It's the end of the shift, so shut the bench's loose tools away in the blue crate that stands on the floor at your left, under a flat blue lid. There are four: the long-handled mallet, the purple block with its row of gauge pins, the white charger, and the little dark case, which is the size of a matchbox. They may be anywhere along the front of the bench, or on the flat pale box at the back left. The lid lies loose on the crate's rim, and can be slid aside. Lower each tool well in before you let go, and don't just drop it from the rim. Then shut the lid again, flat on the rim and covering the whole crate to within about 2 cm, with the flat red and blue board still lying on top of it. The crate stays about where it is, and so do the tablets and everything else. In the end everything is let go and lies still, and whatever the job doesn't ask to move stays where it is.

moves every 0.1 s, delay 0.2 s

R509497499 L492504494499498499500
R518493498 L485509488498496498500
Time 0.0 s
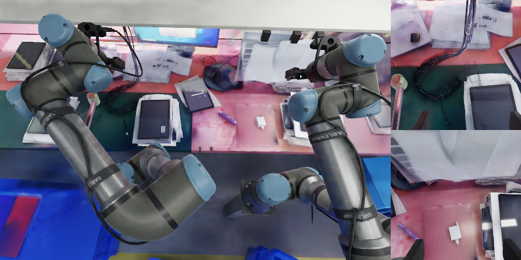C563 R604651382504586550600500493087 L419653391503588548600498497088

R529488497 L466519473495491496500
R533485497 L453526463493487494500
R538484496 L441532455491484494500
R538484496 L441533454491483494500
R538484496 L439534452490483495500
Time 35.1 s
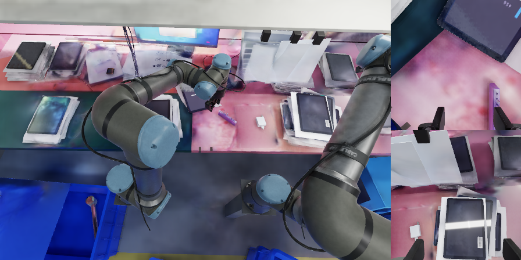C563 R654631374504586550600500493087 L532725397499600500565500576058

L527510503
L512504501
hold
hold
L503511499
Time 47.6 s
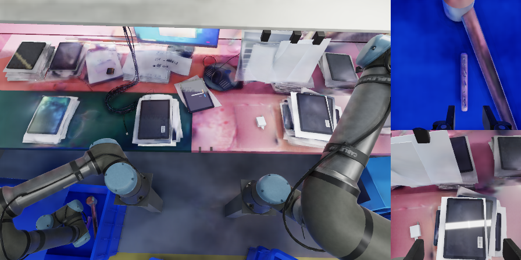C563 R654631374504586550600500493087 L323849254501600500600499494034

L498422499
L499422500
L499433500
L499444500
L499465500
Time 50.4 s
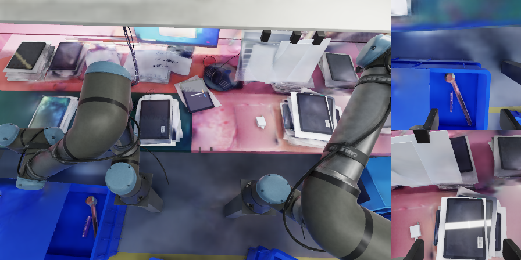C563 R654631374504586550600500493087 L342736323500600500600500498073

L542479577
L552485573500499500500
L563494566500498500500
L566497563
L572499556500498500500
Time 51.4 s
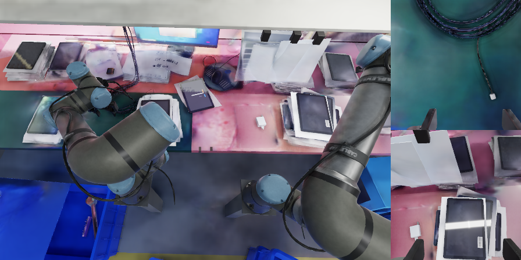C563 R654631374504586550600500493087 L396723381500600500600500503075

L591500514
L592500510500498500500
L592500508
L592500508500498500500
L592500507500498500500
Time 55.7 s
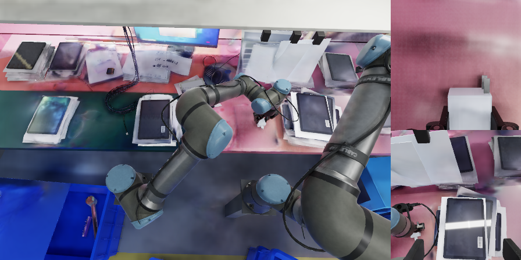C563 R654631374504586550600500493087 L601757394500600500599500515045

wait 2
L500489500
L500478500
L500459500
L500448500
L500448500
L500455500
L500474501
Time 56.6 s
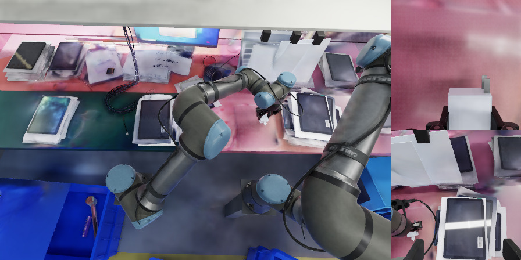C563 R654631374504586550600500493087 L601743394499600499599501515045

L500488500
L500498500
L500498500
hold
hold
hold
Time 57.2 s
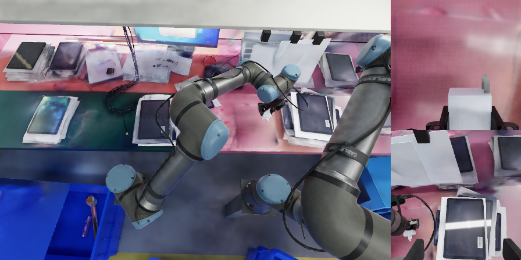C563 R654631374504586550600500493087 L601734394500600500599500515045

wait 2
L484492498
L468483497
L441475497500498500490
L427475496501497500490
L414482495501494500490
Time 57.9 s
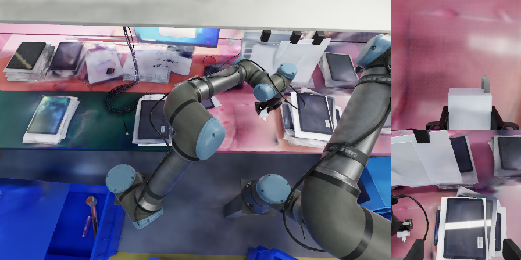C563 R654631374504586550600500493087 L593730393500600499599501515045

L414490495501493500490
L413497495500491500490
L413498495500491500490
L413499495500490500490
L413499495500490500490
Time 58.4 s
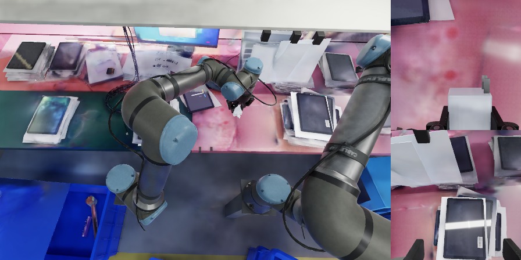C563 R654631374504586550600500493087 L554725392499600500597501525045

L413500494500491500490
L412500494501491500490
L412500495501491500490
L413500495500490500490
L413500495500491500490
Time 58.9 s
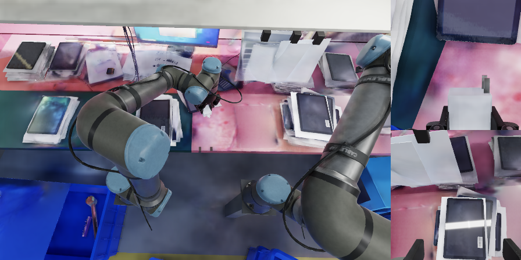C563 R654631374504586550600500493087 L514724390499600500592501540045

L413500494500491500490
L412500494500491500490
L412500494500490500490
L412500494500490500490
L412500493500490500490
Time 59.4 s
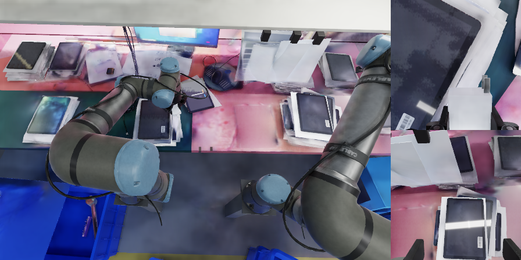C563 R654631374504586550600500493087 L473724389500600500585500553045

L412500493500491500490
L412501493500491500490
L412501493500491500490
L412501492500490500490
L413501488500490500490
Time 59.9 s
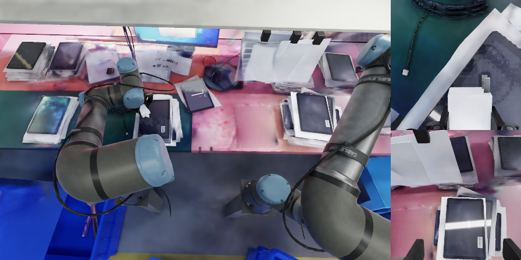C563 R654631374504586550600500493087 L433724387500600500576500565045

L413502484500490500490
L416503475500491500490
L419505467500491500490
L426507455499490500490
L431509447499490500490
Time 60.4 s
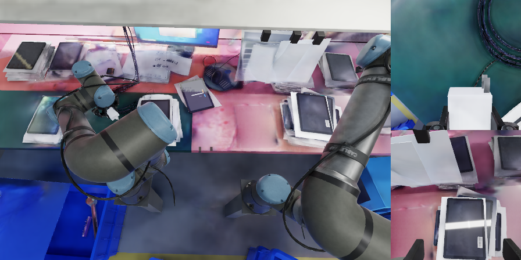C563 R654631374504586550600500493087 L393725381500600500565500576045

L438510439500491500490
L442510435500491500490
L446511432500491500490
L447512431500491500490
L452520429500492500490
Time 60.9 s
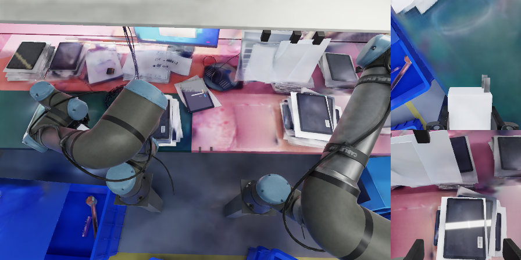C563 R654631374504586550600500493087 L362729356500600500552500585045

L456526429500491500490
L468540432500491500490
L476549434500492500490
L492562442500493500490
L500567447500493499490
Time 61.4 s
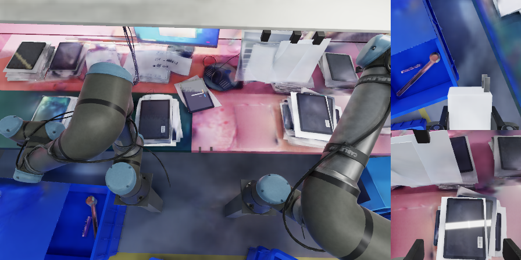C563 R654631374504586550600500493087 L342738327499600500541500591045

L511574454500494499490
L515575457500495499490
L519577460500495500490
L519577460500495500490
L518574462500495500490
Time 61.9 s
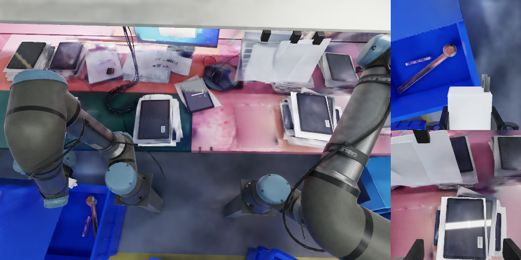C563 R654631374504586550600500493087 L342773302500600500531500595045

L517570464500495499490
L513551474500496499490
L509535483
L503514493
L501507497
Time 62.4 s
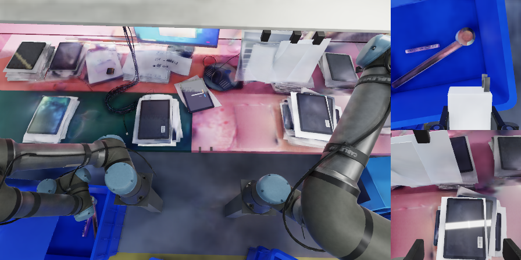C563 R654631374504586550600500493087 L349802286500600500524500597045

hold
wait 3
L501509500
L501517500
L500540500
L500556500
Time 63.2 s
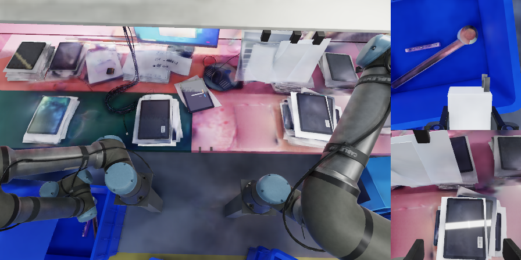C563 R654631374504586550600500493087 L349805285500600500523500597045

L500571500
L501573500
L501576500
L501575501
L501575501
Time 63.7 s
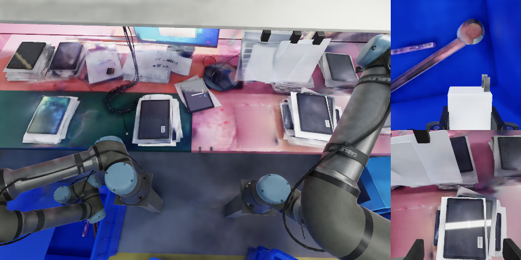C563 R654631374504586550600500493087 L349834285500600500523500597045

L501575501
L501574501
L500571501
L501557501
L502545501
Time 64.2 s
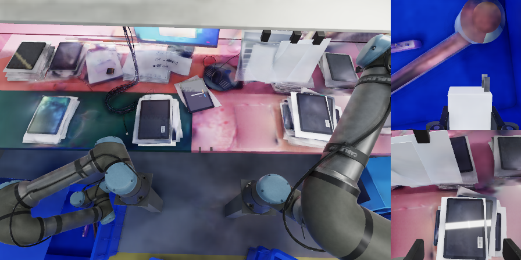C563 R654631374504586550600500493087 L349868285500600500523500597045

L501532500
L501528500
L501516500
L501507500
hold
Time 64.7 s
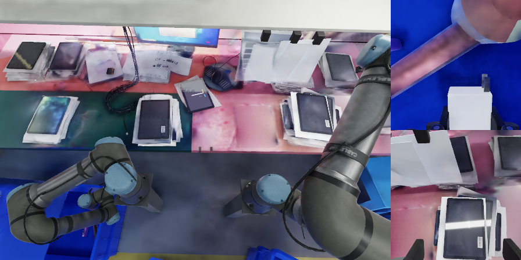C563 R654631374504586550600500493087 L349887285500600500523500597045

hold
L500500500500499500520
L500500500500499500520
L500500500500499500520
L500500500500500500513
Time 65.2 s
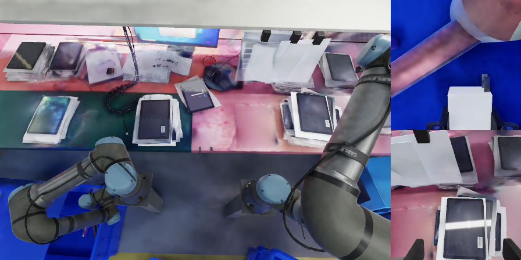C563 R654631374504586550600500493087 L349887285500600500523500597049

hold
hold
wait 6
L500490500
L500480500
L500454500
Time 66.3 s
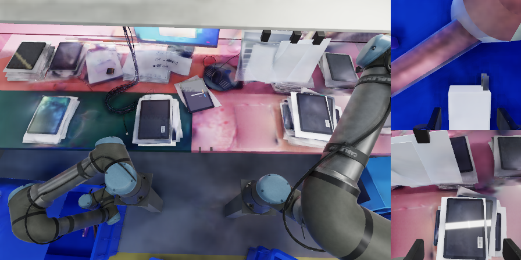C563 R654631374504586550600500493087 L349887285500600500523500597065

L499437499
L499421499
L498419499
L499416500
L499417500
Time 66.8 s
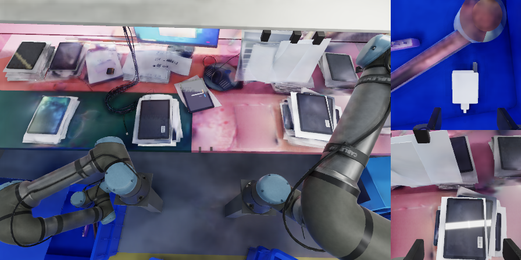C563 R654631374504586550600500493087 L349863285500600500523500597065

L499417501
L499417502
L498418507500502500500
L497418511500504500500
L495419517499505501500
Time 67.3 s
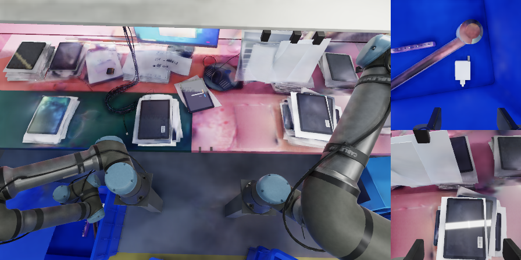C563 R654631374504586550600500493087 L349824285500600500523500597065

L494420521499506501500
L492422527500507500500
L491423530500508500500
L491425535500509500505
L490426537500510501505
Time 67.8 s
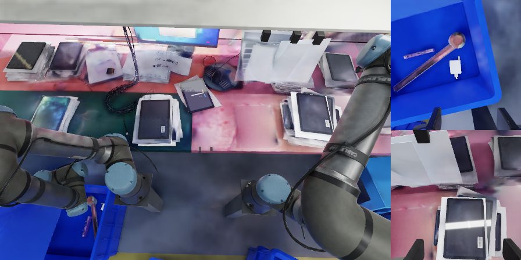C563 R654631374504586550600500493087 L347788295500600500531500595065

L489427539500511501507
L490428540500510501500
L492433547502511500500
L494437553505513500500
L498448564508515501500
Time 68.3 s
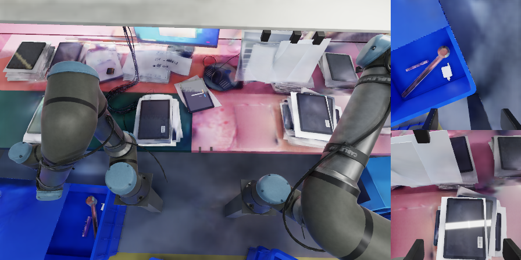C563 R654631374504586550600500493087 L343754312500600500546500589072

L501457571510516502500
L505472578513516502500
L507480581515516502500
L510490583516516503500
L510494584516517504500
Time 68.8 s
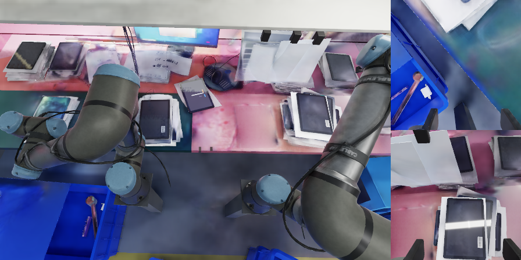C563 R654631374504586550600500493087 L344734343500599515566488575072

L511497583517516505500
L511497584517516506500
L512497584517515506500
L512498584516515507500
L511497583516515508500
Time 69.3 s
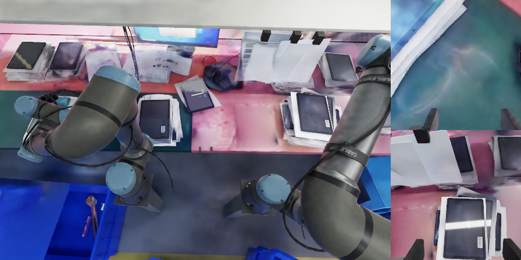C563 R654631374504586550600500493087 L350731381501591541583477551072

L512497583515515509500
L512498583513514509500
L512498583511513509500
L512499583508513510500
L512499583506513510500
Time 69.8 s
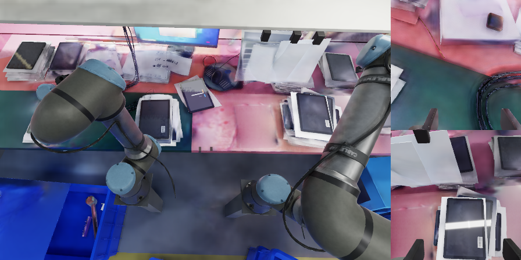C563 R654631374504586550600500493087 L357730419502579561595479524072

L512500582503513511500
L512501581502512511500
L510501564501510509500
L508501548501508506500
L504501523500504503500
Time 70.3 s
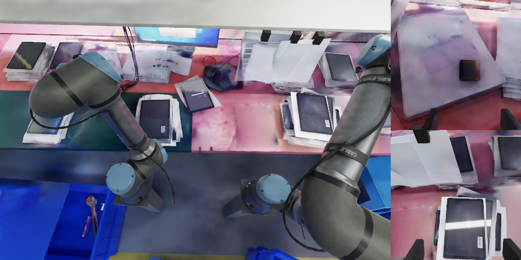C563 R654631374504586550600500493087 L363729457502575566600494503072

L503501510
hold
hold
hold
L501508510491500499500
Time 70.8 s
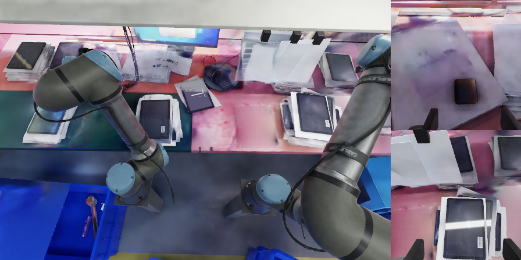C563 R654631374504586550600500493087 L364729465502575567600498499072

L501515519481499499500
L501524532467498499500
L501530536459497499500
L501534529456498499500
L501536516458499500500
L500533505475500500500
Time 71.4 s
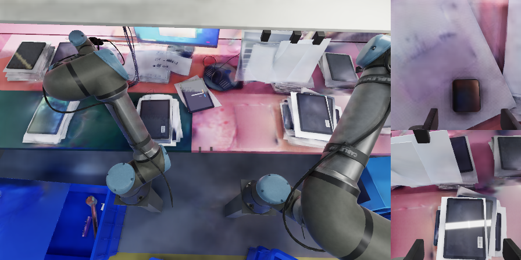C563 R654631374504586550600500493087 L365738476501596529600498502072

L500530503489500501500
L500518499500500500460
L500509500500500500460
L501501500500500500460
L499499501500500500460
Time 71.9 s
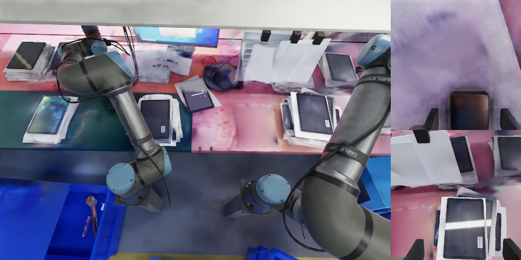C563 R654631374504586550600500493087 L365751479500600500600500503063

L499499500500500500460
L500500500500500500460
L500500500500500500460
hold
hold
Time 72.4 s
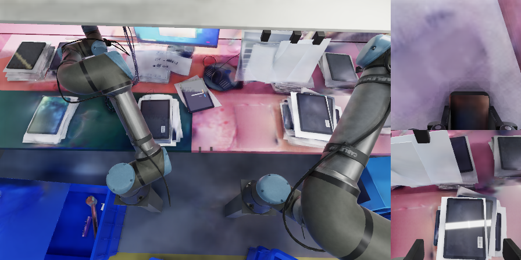C563 R654631374504586550600500493087 L365751479500600500600500503043

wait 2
L500486499502500500490
L500472498505500500490
L500460491520500500490
L499458485533500499490
L499463482536500499490
L499469486531500499490
L500484492517500500490
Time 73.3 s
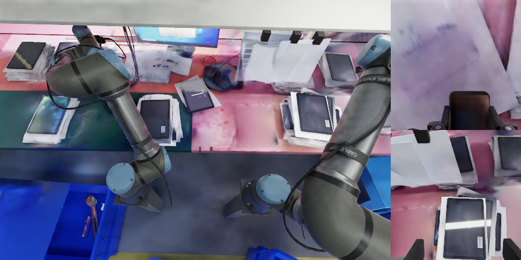C563 R654631374504586550600500493087 L365737476502596527600497503043

L500492496508500500490
hold
hold
hold
hold
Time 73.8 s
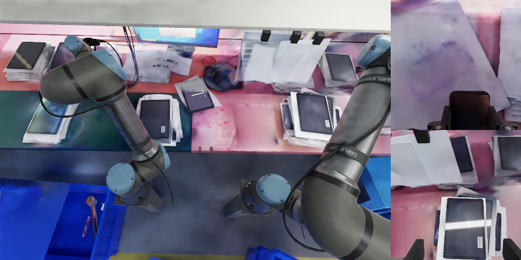C563 R654631374504586550600500493087 L365732473503588547600496502043

L498493483506500500490
L496486466513500500490
L492479440518499500490
L490479427518499500490
L488486415511499500490
L488494414504499500490
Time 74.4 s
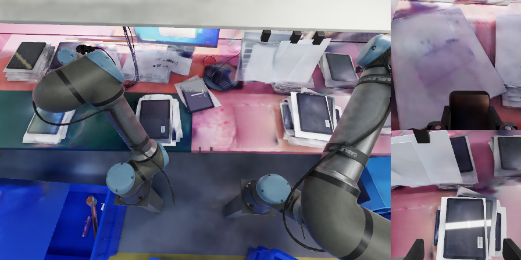C563 R654631374504586550600500493087 L363727458503580560600495502043

L489501413496499499490
L489503413492499499490
L489505413488499499490
L489507412486499500490
L489508412484499500490
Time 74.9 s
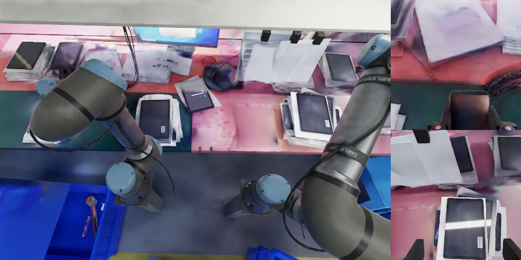C563 R654631374504586550600500493087 L356725418503579561600494503043

L489508412483499500490
L489509412483499500490
L489509411483499500490
L489510411482499500490
L489509412482499500490
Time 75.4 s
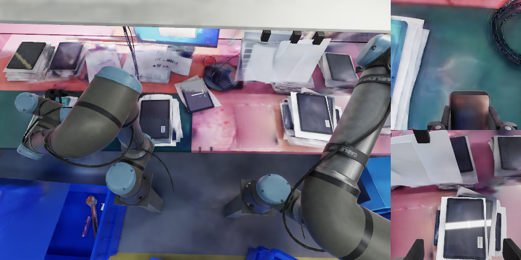C563 R654631374504586550600500493087 L349729378501592538600496506043

L490512412483499500490
L490514412484499500490
L490520414486499499490
L489524415488499499490
L490533419491500500490
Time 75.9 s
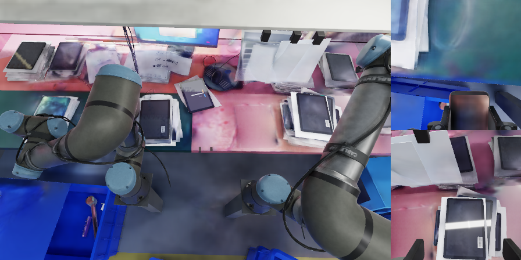C563 R654631374504586550600500493087 L344733341500599515600499508043

L491538420493500500490
L492544424496499500490
L491547426
L492551429
L492553429
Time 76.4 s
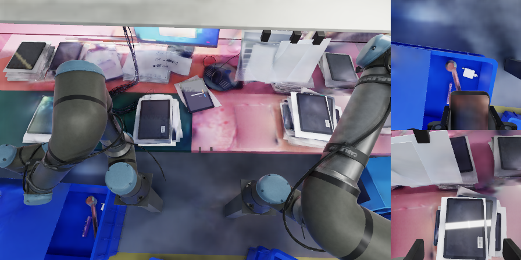C563 R654631374504586550600500493087 L337750300499600500600501510043

L492553430
L492553430
L491552430
L491553429500499500490
L491553431
